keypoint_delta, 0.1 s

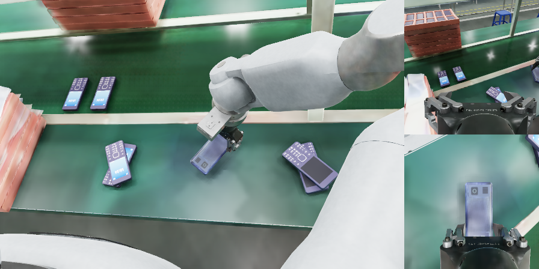R -139 815 507, -29 94 18, -70 -33 63, 54. L -628 538 394, 41 58 70, 86 2 -52, 102. Camera 863, -18 82 54, 98 22 0

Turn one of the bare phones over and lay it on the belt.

R509498489454487535476474509
